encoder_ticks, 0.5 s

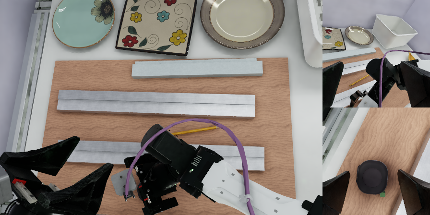R joints 57 120 80 -14 -44 -43, 175 161 49, -36 74 -57, 90 44 -1, 79. L joints -8 22 37 -10 20 -24, 216 204 336, 88 -47 9, -47 -80 38, 94. Camera 148 -3 841, 28 16 -95, 5 -99 -15
2701,3419,2964,1894,1552,1560,79,1955,2293,2474,1936,2278,1773,94

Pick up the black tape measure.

2700,3436,2931,1950,1548,1554,78,1955,2293,2474,1936,2278,1773,94
